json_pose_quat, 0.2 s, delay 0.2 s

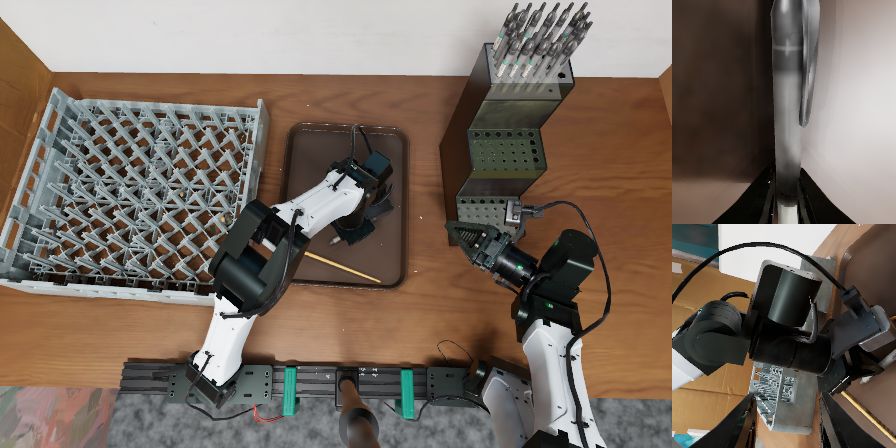R 264 -176 214, 60 79 -15, 15 -29 -94, 28. L 322 5 18, -2 2 -100, -84 -55 1, 10. Camera 24 19 906, 34 1 -94, 2 -100 -1
{"right": {"position": [0.264, -0.176, 0.214], "rotation": [0.580, -0.747, 0.131, -0.298], "gripper": 0.028}, "left": {"position": [0.322, 0.005, 0.018], "rotation": [0.004, -0.879, 0.476, 0.014], "gripper": 0.010}}

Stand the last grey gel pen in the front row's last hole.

{"right": {"gripper": 0.029}, "left": {"position": [0.325, -0.002, 0.141], "rotation": [-0.031, -0.895, 0.441, -0.068], "gripper": 0.000}}
